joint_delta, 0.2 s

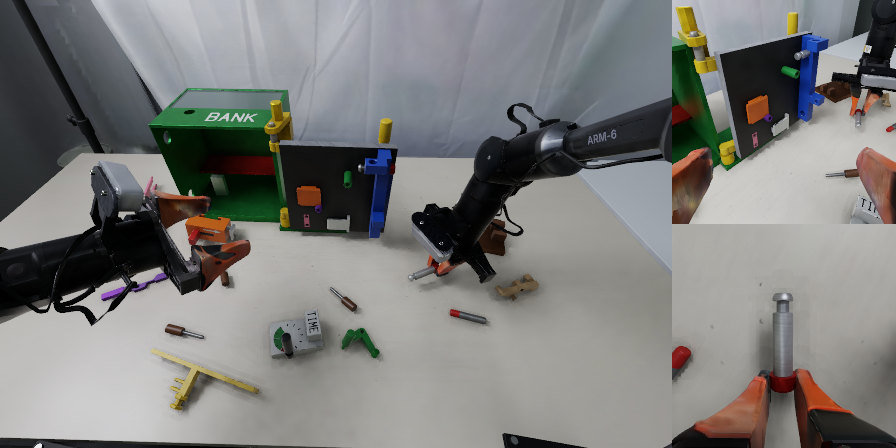R joints 9 112 -64 14 49 -111, 329 -200 39, -2 17 -98, 93 36 4, 17. L joints 10 78 -18 68 -57 -35, 277 145 194, 63 -73 -26, -76 -65 -2, 100. Camera -14 -12 481, 72 0 -70, 0 -100 0

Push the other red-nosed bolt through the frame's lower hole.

R504455548481391556483 L500500500500500500501
